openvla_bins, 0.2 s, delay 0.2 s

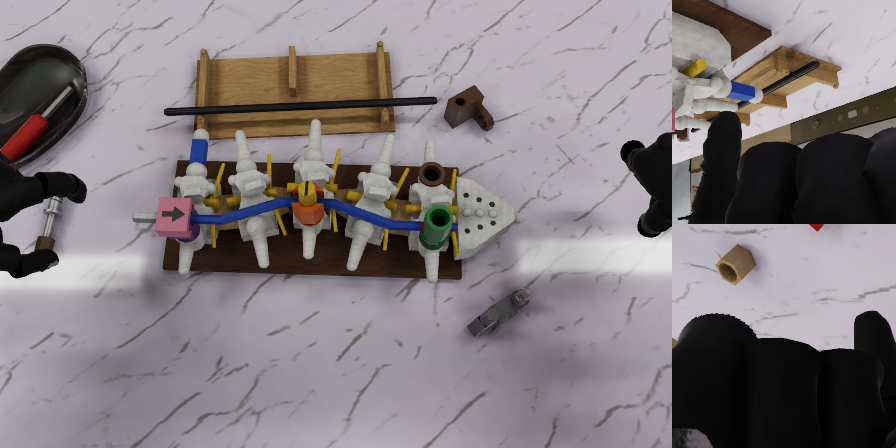R 337 -24 677, 0 34 94, -29 90 -33, 28, tips -17 -123 208, -8 -156 201, -24 -125 103, -9 -127 94, 10 -120 89. L -276 -1 623, 53 34 77, 36 -92 16, 48, tips -18 128 202, -8 182 195, -15 136 94, 0 135 82, 16 127 79. Camera 700, -2 -35 -93

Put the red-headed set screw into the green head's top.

140 130 132 128 130 128 86 128 128 128 128 128 128 128 128 128 128 128 128 128 128 128 128 128 128 128 128 128 135 128 128 128 128 128 128 128 128 128 128 128 128 128 128 128
